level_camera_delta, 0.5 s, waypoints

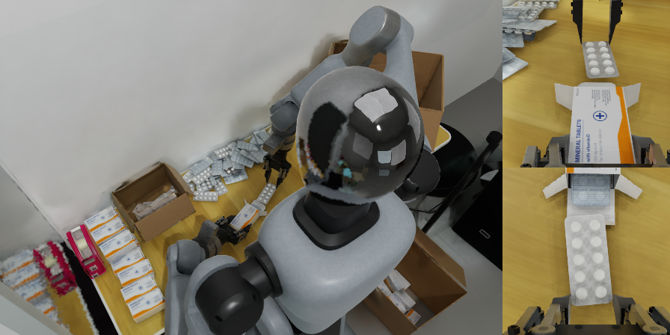R 71 1173 780, -12 98 -15, -82 -1 58, 36. L -26 1189 645, 50 53 69, 81 0 -58, 52. Camera 1216, 0 81 59, 100 0 0

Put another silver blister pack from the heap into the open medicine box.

R497499494500500500493 L500500500500500500496
